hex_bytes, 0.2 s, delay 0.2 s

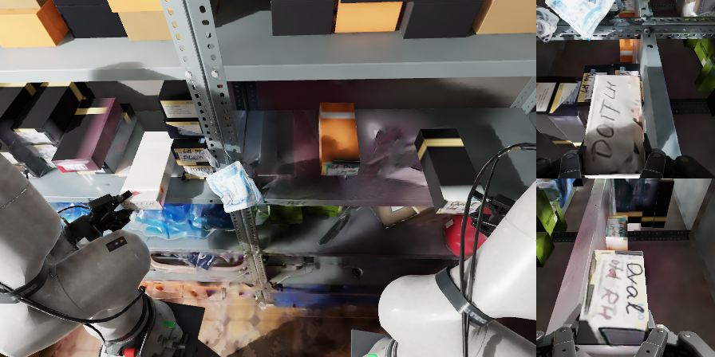R 494 744 448, -69 0 72, 0 -100 1, 62. L -422 748 482, 75 0 67, 0 100 0, 52. Camera 796, -4 81 59, 100 5 0

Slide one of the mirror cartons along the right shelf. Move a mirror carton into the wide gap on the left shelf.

7DB78A832800800800C2C7C687D82980280F800DA9
